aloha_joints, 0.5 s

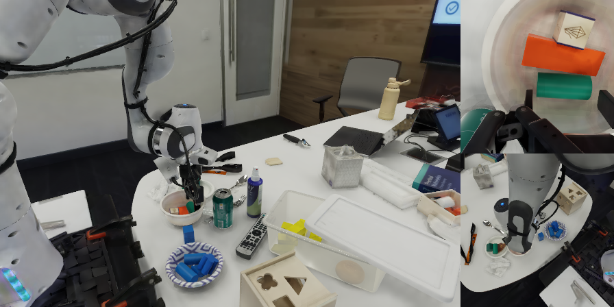R joints 28 48 0 -125 -5 173 34, 449 247 43, -1 0 -100, 5 100 0, 71. Camera 142 -521 628, 46 77 -44, 86 -51 -1
[0.482, 0.838, 0.006, -2.173, -0.081, 3.016, 0.594, 0.80]

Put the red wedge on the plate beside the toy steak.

[0.352, 0.616, 0.101, -2.327, -0.273, 2.934, 0.146, 0.48]
